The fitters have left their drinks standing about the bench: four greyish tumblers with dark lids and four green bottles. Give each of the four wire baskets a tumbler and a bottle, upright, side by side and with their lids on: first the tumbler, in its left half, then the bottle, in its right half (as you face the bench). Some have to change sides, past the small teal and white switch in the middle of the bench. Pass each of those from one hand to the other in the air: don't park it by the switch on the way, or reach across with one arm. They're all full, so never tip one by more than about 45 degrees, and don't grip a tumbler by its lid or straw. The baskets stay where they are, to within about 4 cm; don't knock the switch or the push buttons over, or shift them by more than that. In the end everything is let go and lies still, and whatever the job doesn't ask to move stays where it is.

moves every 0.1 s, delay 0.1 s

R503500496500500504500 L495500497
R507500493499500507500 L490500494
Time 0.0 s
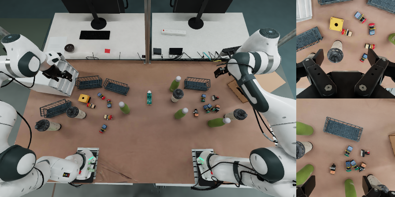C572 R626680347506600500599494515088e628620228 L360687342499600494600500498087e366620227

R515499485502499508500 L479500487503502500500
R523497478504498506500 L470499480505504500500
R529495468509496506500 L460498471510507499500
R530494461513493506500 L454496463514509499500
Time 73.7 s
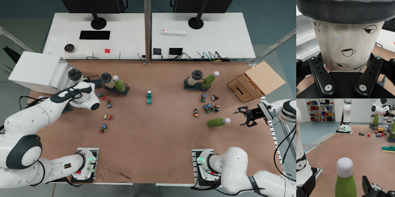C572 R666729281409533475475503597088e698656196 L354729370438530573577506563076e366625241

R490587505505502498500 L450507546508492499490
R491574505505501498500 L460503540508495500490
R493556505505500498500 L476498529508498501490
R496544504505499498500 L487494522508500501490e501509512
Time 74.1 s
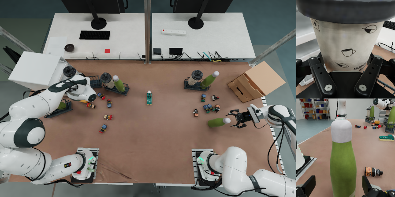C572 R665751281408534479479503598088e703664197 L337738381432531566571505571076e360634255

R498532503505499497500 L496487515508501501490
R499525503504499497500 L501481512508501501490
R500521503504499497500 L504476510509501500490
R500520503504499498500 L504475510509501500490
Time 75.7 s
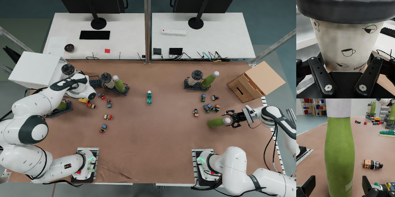C572 R664761282409536480478499598088e705670198 L335736386431526568570501571076e360635257

R501498498
R500498498
R500498498
R500498498
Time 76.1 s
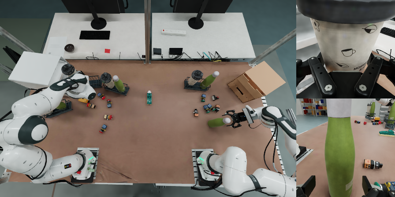C572 R664761282409536480479499598088e705670198 L335736386432526568571500571076e360635257

R499499498
R499499498
R499499498
R499499498
R499499498
R490499495
R481499493
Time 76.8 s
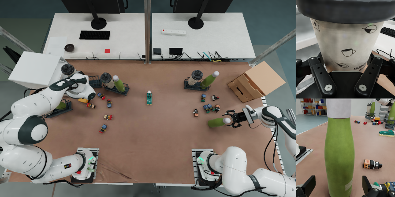C572 R664761283409536480479499598088e705670198 L335736385432527568571500571076e360635257

R465499489 L502503501499500499490
R454500488 L502506501
R454501489 L502512501498500498490
R458501490498502498500 L501518501
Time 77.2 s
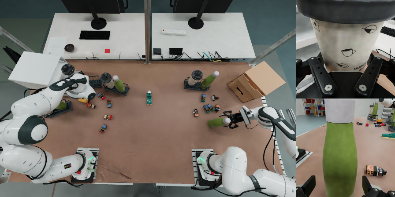C572 R655760280409536478476498597088e705669196 L335736386432527568571500570076e360635257

R473500494498503498500 L500528501
R486499498498504498500 L500537502
R494499501498504498500 L499548503
R498499503498504499500 L498554504
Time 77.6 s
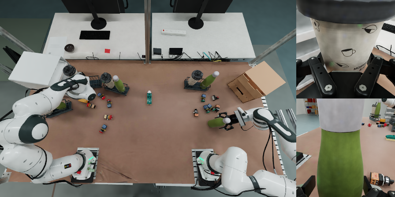C572 R647761277410537478475498597088e703666194 L336742385433529568572501570076e360637259

R498499505498504499460 L498551505
R498499505498504499460 L498545507
R498498504498503500460 L499531510
R498498502498502500460 L499519510
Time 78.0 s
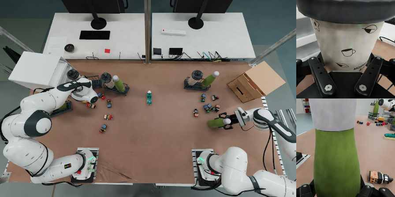C572 R647761278410537479477499597071e703665194 L335755383433531568572501570076e358642264

R499492502499501500460 L500510510
R499486501499501501460 L500507509
R500469501 L500505507502499501514
R500454500 L500505505502499501511
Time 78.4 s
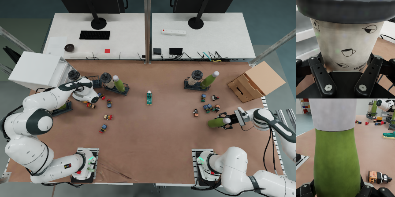C572 R647759278409537480479500598071e702663194 L335758384433531568572501570076e358644266

R499435499 L506504499502498501511
R499423498 L512504493502498501508e502502503
R487426507500497500490 L531502475e508493494
R476433516500495499490 L546500457500499499500
